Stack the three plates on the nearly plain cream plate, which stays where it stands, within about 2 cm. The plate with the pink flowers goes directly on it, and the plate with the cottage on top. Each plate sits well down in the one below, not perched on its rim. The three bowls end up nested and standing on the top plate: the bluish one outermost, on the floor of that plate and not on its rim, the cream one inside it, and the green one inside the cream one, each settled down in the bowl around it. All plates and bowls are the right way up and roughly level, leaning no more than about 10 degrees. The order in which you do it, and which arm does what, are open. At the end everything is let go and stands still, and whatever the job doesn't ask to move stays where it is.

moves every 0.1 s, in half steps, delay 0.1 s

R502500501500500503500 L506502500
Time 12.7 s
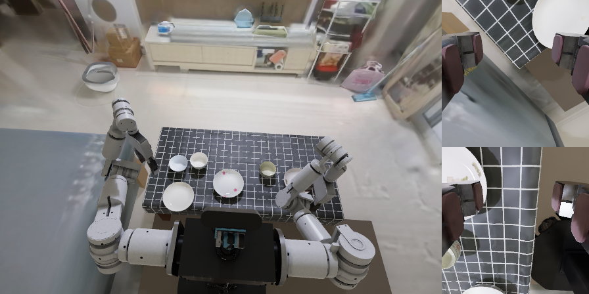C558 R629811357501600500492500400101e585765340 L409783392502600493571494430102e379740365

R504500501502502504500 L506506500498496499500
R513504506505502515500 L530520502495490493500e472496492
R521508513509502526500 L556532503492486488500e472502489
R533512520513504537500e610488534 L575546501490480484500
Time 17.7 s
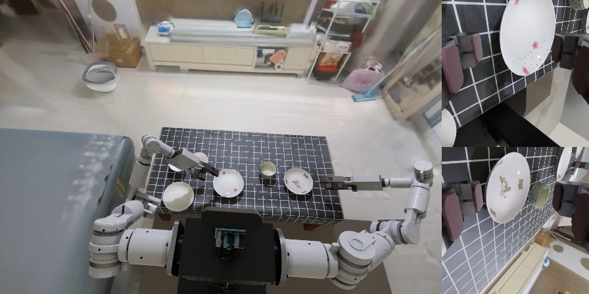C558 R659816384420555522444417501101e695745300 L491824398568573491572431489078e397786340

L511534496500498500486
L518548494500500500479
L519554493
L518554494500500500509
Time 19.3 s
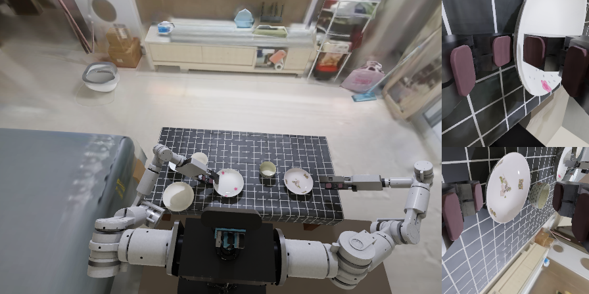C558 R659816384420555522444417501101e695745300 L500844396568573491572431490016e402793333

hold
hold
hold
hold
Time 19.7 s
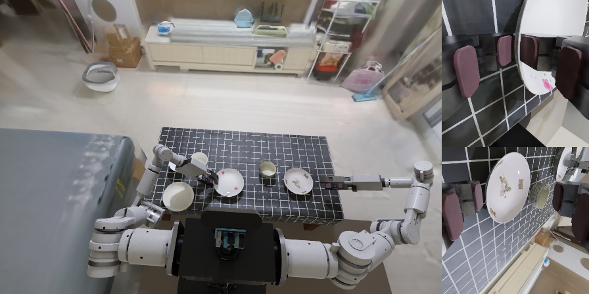C558 R659816384420555522444417501101e695745299 L500845396568573491572431490017e402793333

hold
R499504502498504499500 L502498501
R496508505497506495500 L502494501500500497500
R492522506488512487500 L506482500499500492500
R488534514481518479500 L511470499499500486500
R487536512481518479500 L517458499498500480500
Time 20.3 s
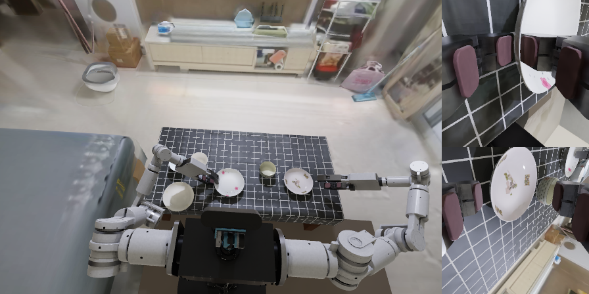C558 R658819387426562524439422511101e697744292 L501842396571570491569428490017e402793332

R487534510483516480500 L517452499497500476500
R493522505489510488500 L515448497497500479500
R497508500497502495500 L513446498496500480500
L492436494499500486500
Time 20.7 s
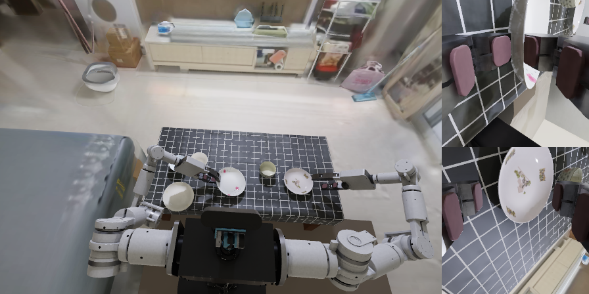C558 R656824389435572524432431524101e699742286 L504832395581558489557418492017e401794331

L472428492499500492500
L442442488
L419458484
Re498510499 L398480478501500498505
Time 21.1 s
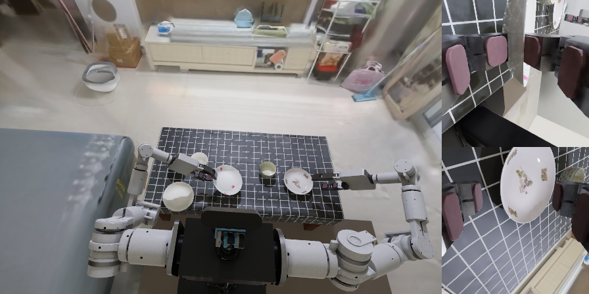C558 R656825389436573524432431525101e699742286 L497819392584553488552415492017e396793330

Re498512499 L383496474
L376504470
L376502470
L373502470e447494470
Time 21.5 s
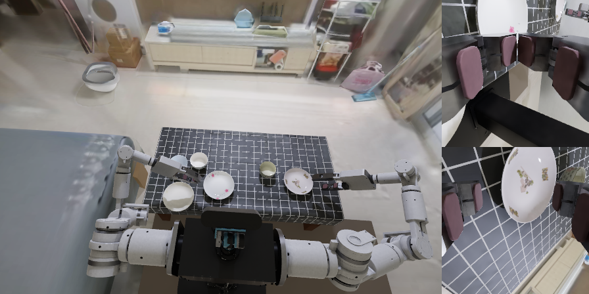C558 R656825389436573524431432525101e699743286 L473817386585552488551415491015e383792325

L374500472e450490473
L377500471
L376502470
L384502472
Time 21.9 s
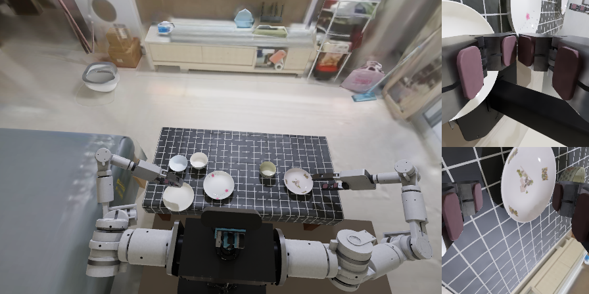C558 R656825389436573524432431525101e699743286 L446818379584552488552415491016e371790319

L395500476
L421508482
L442518488
L465518491
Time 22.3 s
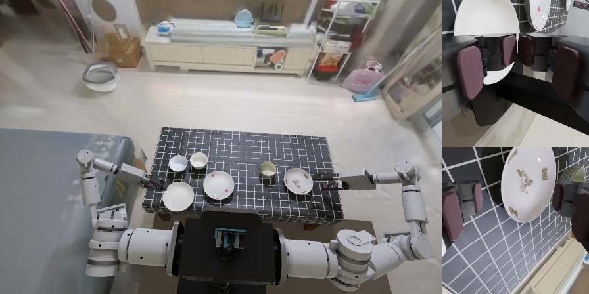C558 R656825389436573524432431525101e699743286 L427819375584553489552415491016e362786316

L483516496
L494508498
hold
hold
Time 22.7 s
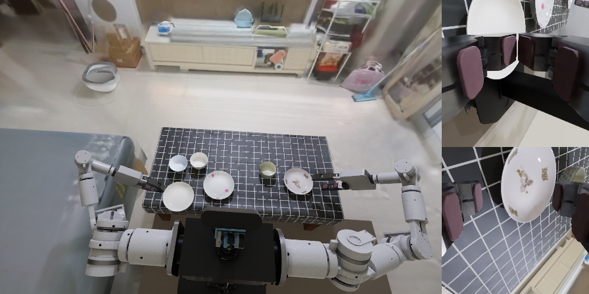C558 R656825389436573524432431525101e699743286 L424821374584552488552415491016e360785315

hold
L506500502502500501540
L510500506500500503540
L535500517500502506540
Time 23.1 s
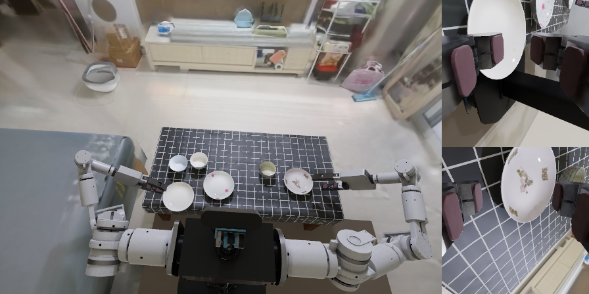C558 R656825389436573524432431525101e699743286 L424821374584553489552415491051e361785315

L562500529501504508540
L593498542504508511528
L615498551505508515510
L625496554504510517500
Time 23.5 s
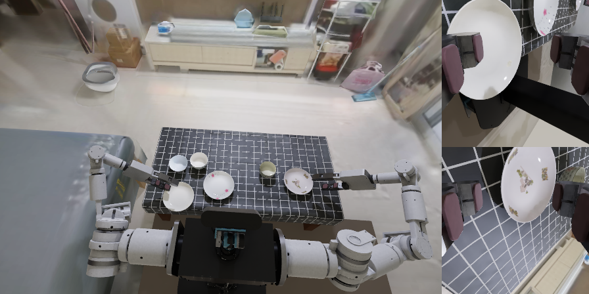C558 R656825389436573524432432525101e699743286 L439822381579559487558420489101e367786323

L626496555504510517500
L622496554505510515500
L619496552504510514500
L591508538504508511500
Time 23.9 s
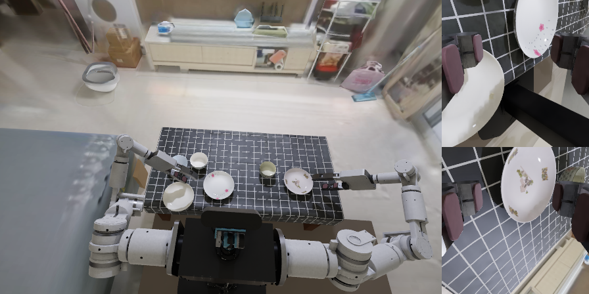C558 R656825389436573524432432525101e699743286 L464822393570569484567428483101e380783337

L566516527503506508500
L535514514
L516506506
L503504503
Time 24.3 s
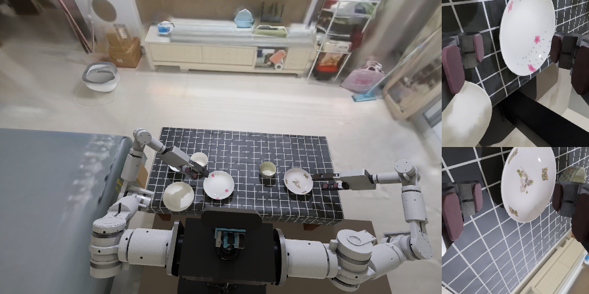C558 R656825389436573524432432525101e699743286 L476824398567572483570431480101e389780345

hold
hold
hold
hold
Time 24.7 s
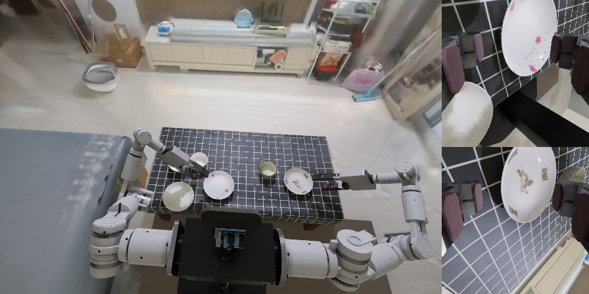C558 R656825389436573524432432525101e699743286 L476824398567573483570431480100e389779345

hold
hold
hold
hold
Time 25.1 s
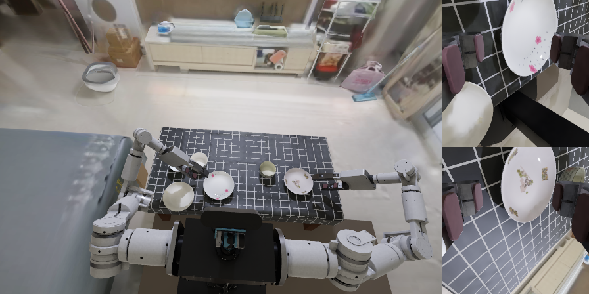C558 R656825389436573524432432525101e699743286 L476824398567573483570431480101e389779345

hold
hold
hold
hold
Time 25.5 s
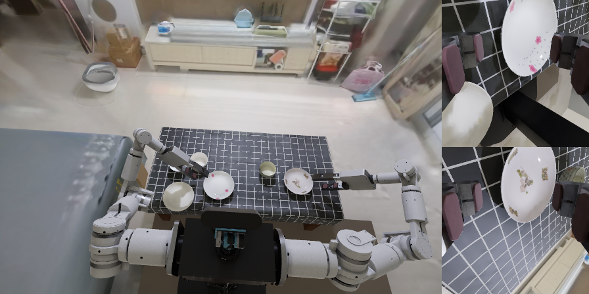C558 R656825389436573524432432525101e699743286 L476824398567573483570431480100e389779345

hold
hold
hold
hold
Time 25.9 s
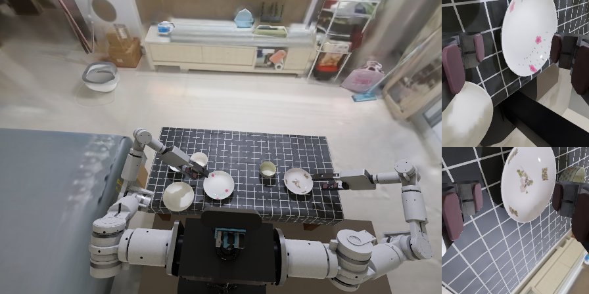C558 R656825389436573524432432525101e699743286 L476824398567573483570431480101e389779345

hold
hold
hold
hold
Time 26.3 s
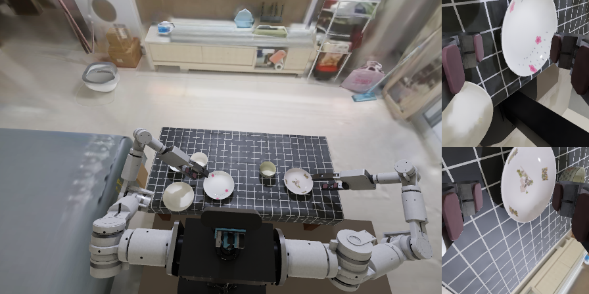C558 R656825389436573524432432525101e699743286 L476824398567573483570431480100e389779345

hold
hold
hold
hold
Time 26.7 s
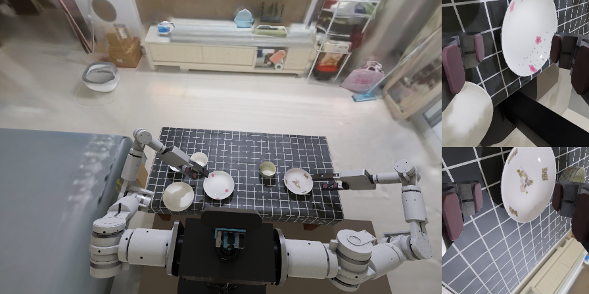C558 R656825389436573524432432525101e699743286 L476824398567573483570431480101e389779345

hold
hold
R497508500500500500460 L503506497500500500460
R495514503500500500460 L505514497500500500460
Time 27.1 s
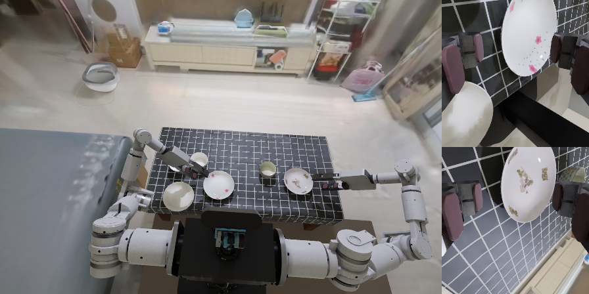C558 R656825389436573524432432525076e699744286 L476825398567573483570431480076e389780345

R489532504500500500491 L511532496499500502490
R483546504500500500479 L518544494499502502480
R482552503 L519550493
R480552504499500502507 L518550492
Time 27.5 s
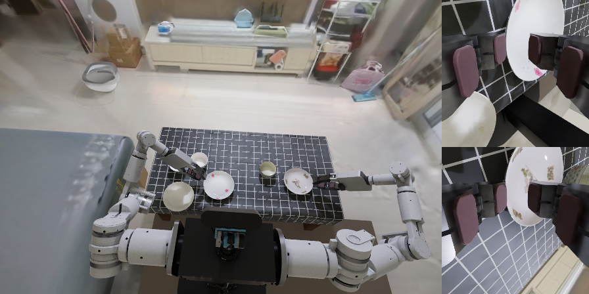C558 R654832390436573525432431525041e698746286 L479832398566573482570432480042e391782343

R480544504499500502493 L516542490500500500494
R483536504 L518536492
R483528504500500500507 L516528493500500500508
R485524503500500500494 L515522495498500499494
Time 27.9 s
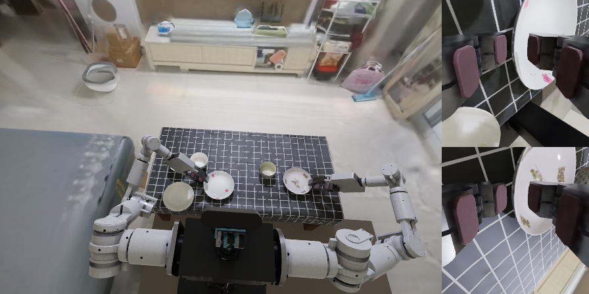C558 R650840392436572525432431526035e697749288 L483840396566573482570432479033e392785341

R487520502500500500496 L512518495498500499496
R489514504 L511516496
R490510502500500500496 L510512498500500500494
R493510502500500500491 L508508497500500500492
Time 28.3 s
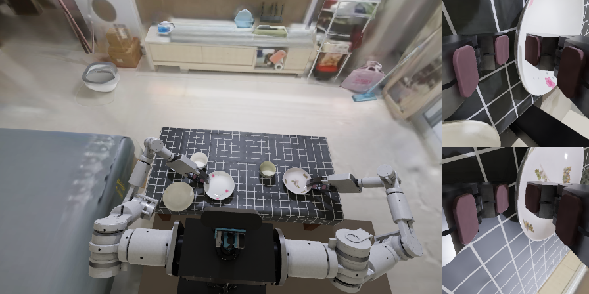C558 R648844392436572525432431525022e696751288 L485843396566573482570431480020e394786339

R496506502 L505504497
hold
hold
hold
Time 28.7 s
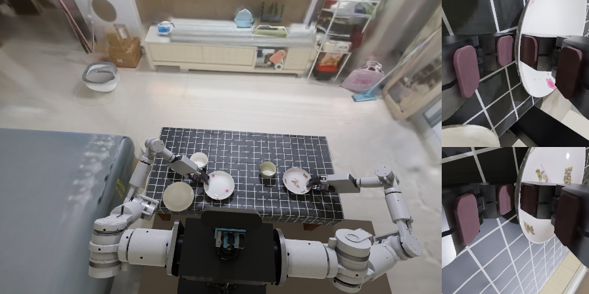C558 R647845393436572525432431525017e696751288 L486844395566573482570431480017e394787339

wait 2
R498498499 L500498500
R497494500500500503500 L503496500
R495482503503500508500 L507482498499500492500
R490470505505500512500 L511470496496500486500
R486456507506500518500 L513458498494500482500
R482450508507500522500 L515450497494500476500
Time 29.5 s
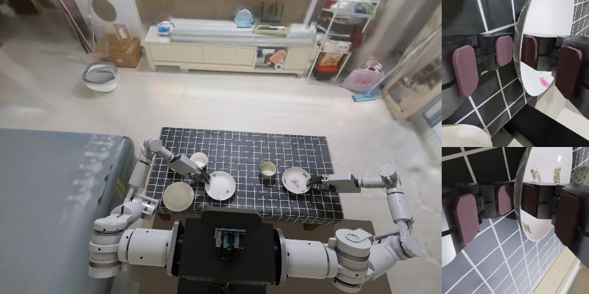C558 R645840393431567526437426523017e696752288 L488840394571568481565426481017e394787339

R481446510509500521500 L514446496494498479500
R481446507507500519500 L511446496494498482500
R469436502505498512500 L492436494496500486500
R457426501503498508500 L474428491498500490500
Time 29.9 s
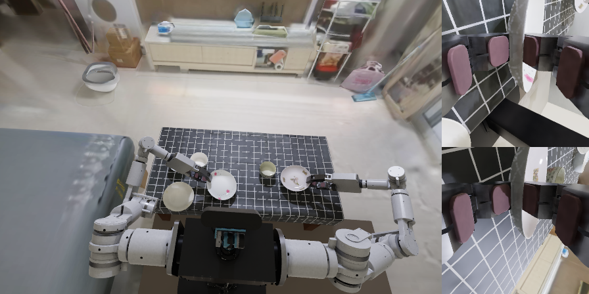C558 R641829394422555529448417519017e695753289 L490829393580556478554417484017e393786339

R434426494502496504500 L442442488
R418432488500494500500 L418462482
R396454483500492500500 L396482477
R384476482500492500500 L384496472
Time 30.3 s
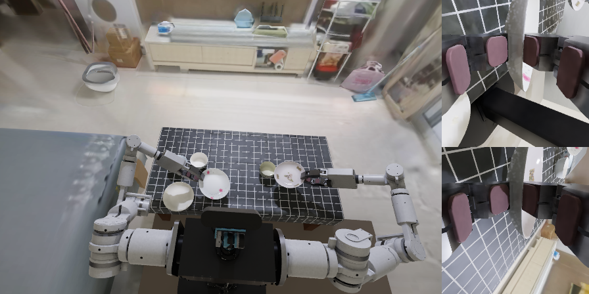C558 R625815393419553527450415517017e697750285 L477818389582553478551415485017e385785337

R375492480500492500500 L376502470
R374498482501492498500 L376500470
R373500479500490500500 L376500470
R371500479502490501500 L377500471
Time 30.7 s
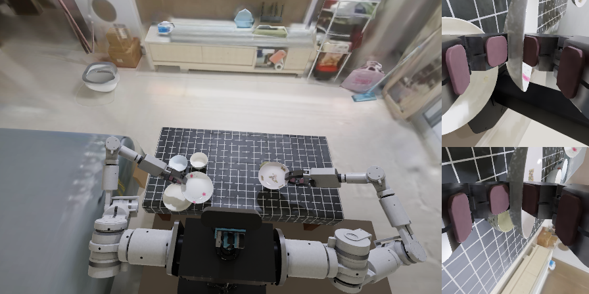C558 R600813390418553523449415514017e697751284 L451818383582553478551415484017e372783331

R381506482502492501500 L389500473
R389514482500492500500 L402502477
R412526486500494500500 L428512483
R434534488 L448520487
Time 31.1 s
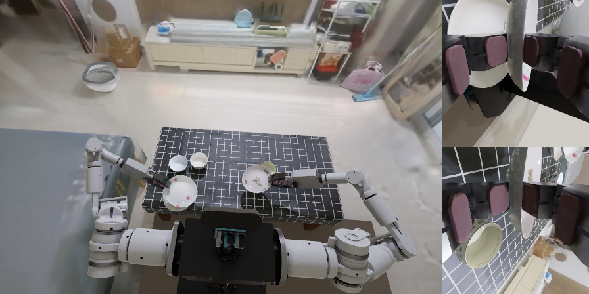C558 R576815386417553518448415511017e694755289 L429819377582553478551415484017e361780326

R462528492500496500500 L471516491
R481518494 L487512497
R492506501 L496506499
hold
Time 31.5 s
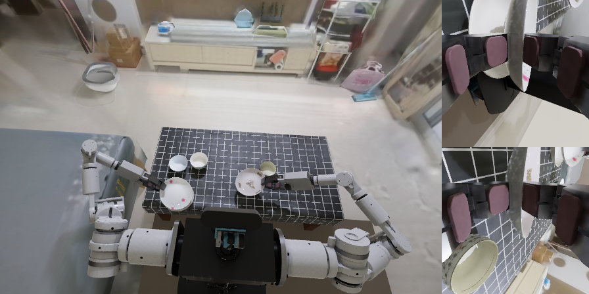C558 R569820385417553516448415510017e692758291 L424822375582553478551415485017e359779325

hold
hold
L502504504
L502510507
L502524504
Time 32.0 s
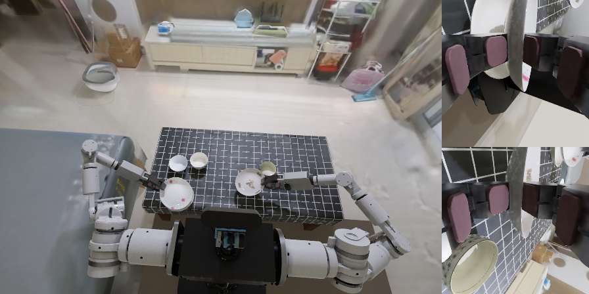C558 R569820385417553516448415510017e691758291 L424823376582553478551416485017e359779325

L502536501
L501538498
L500534500
L500526500
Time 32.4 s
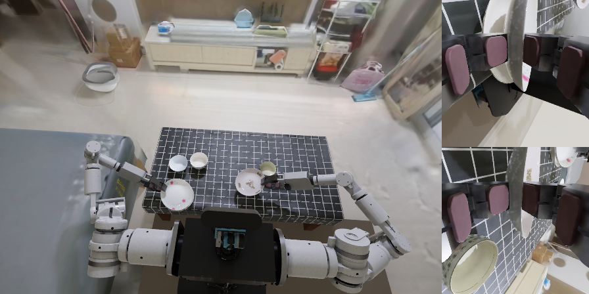C558 R569820385417553516448415510017e691758291 L424830377582554478551416485016e360779325

L501518498
L500510500
hold
hold
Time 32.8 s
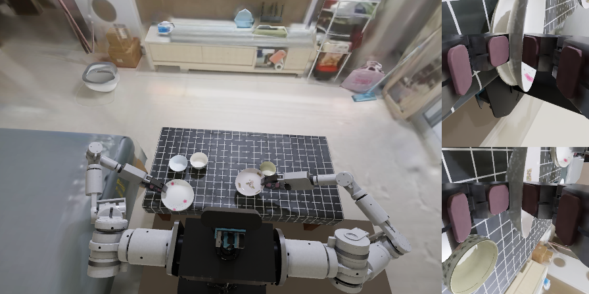C558 R569820385417553516448415510017e691758291 L424833376582553478551416485016e360780325

hold
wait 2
R496492499 L494500500500500500512
R493484499 L490500502500500500512
R476468498 L483500504
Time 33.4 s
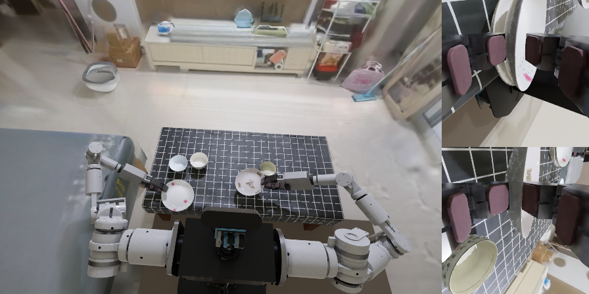C558 R568819385417553516448415510017e691758292 L424833377582553478551415485027e360779325

R460456495500498500500 L479500506
R431470491500494500500 L478500507
R407486489500494500500 L476498506
R387496485502492501500 L476492506500500500508
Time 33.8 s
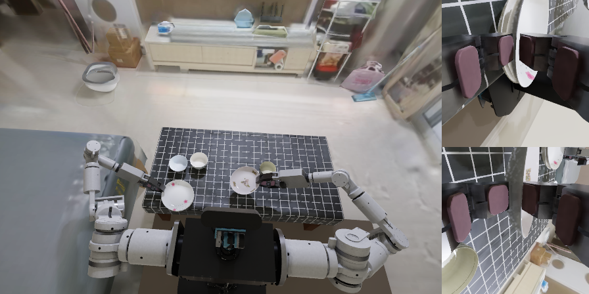C558 R558813384417553515448415510017e689758297 L420833378582553478551415485025e358777327

R377498481502490501500 L477486509
R371498479500490500500 L471468512500500500540
R368494482500490500500 L467452517500498503540
R368494482502490501500e426540565 L482462540501496508540
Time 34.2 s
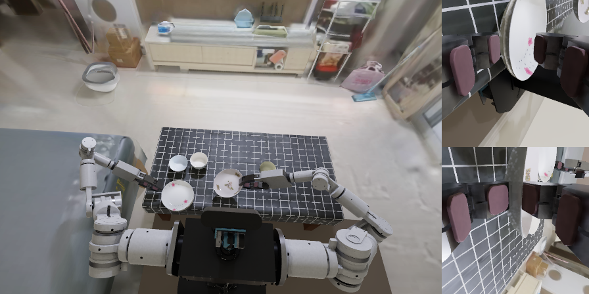C558 R532813380416553510447415507017e680764310 L414828380582553478551415485062e356772331

R369498481502492501500e417542560 L496480560504496514536
R368496479500492503500 L514488591506494521517
R368498479500490500500 L526494614506492526500
R369498481500490500500 L531494627508492531500
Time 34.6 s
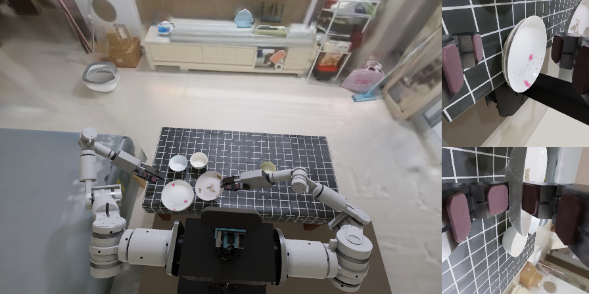C558 R505813377415553505448415504017e663770323 L414824395575563483562423486100e358765338

R369494481502490501500e393522551 L530492631508492533500
R372498480500492500500e390522543 L528492616508494528500
R372498480499492502500 L526492599506494524500
R389512482502492501500 L518496562503496515505
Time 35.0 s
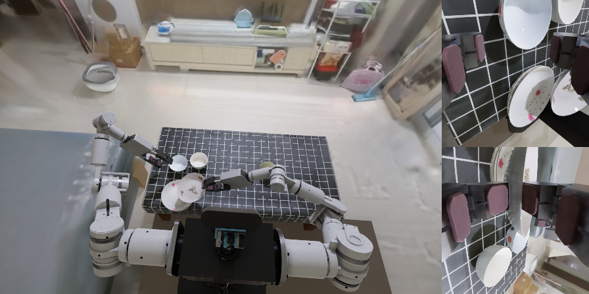C558 R479813374415553500447415501017e643774333 L420823420560579491578439487100e366755352

R405524485502494501500 L511496536502498507500
R435530490 L504500514
R457530492500496500500 L502498504
R478520495
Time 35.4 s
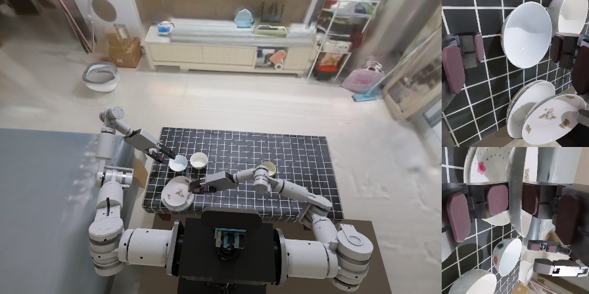C558 R462818372415552497448415499017e628775337 L422823427556582493581443488102e370751357

R493508496e485510493
Re492510494
hold
hold
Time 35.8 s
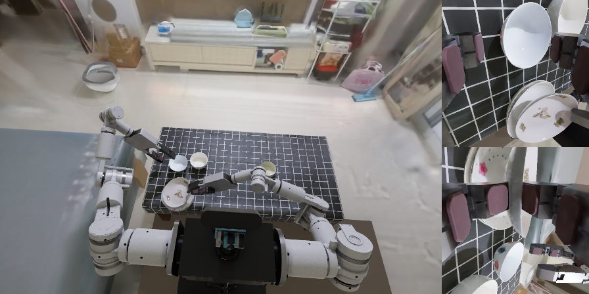C558 R461820371415552497448415499017e625776336 L422823427556582493581443488101e370751357

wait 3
R496506499 L502506501500500500460
R493510499 L502512501500500500460
R496524499 L504524498502500501478
R499536502 L505536497502500501472
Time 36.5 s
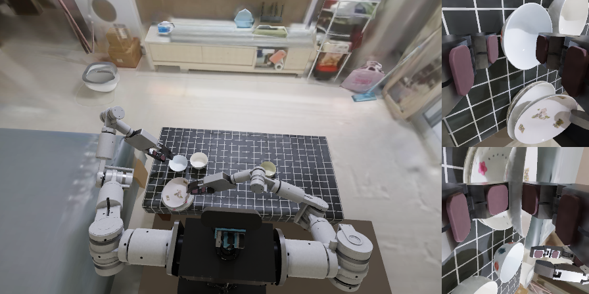C558 R460821371415552497448415498017e625777336 L422825427556582493582443488049e370751357

R500536500 L508540497
R500530497 L510540498500500500510
R500518497 L510538498
R500510500 L511536496
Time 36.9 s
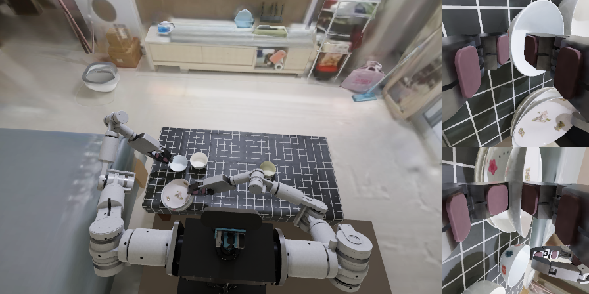C558 R460827372415552497448415498017e624779334 L424832427556583494582444487027e371756355

R500506500 L511528496
L508522497499500502493
L504516498499500502487
L503510500
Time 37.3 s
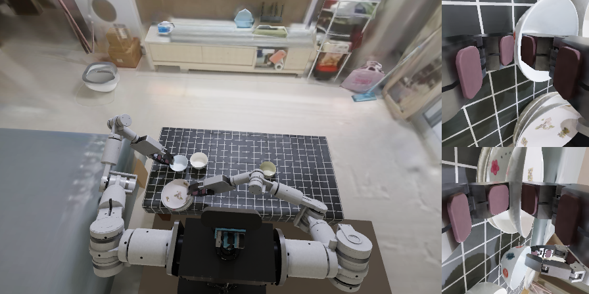C558 R460828372415552497448415498017e624779334 L426838427555583493582444488019e372758354

L502504501500500500505
L500502500
hold
hold
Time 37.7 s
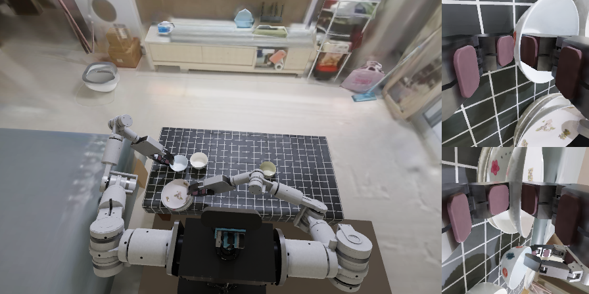C558 R460828372415552497448415498017e624779334 L426839427555583493582444488017e373759354

hold
hold
R506500500500500500513
R510500501500500500513
R516500500 L500492500
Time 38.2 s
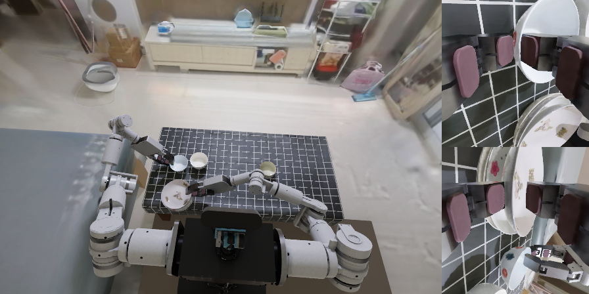C558 R460828371415552497448415498023e625779334 L426839427555583493582444488016e373759354

R523500501500500500508 L501484498
R526500501 L502452488500502497500
R524502502 L501422480500506497500
R526494504498500499505 L504410459501512498500
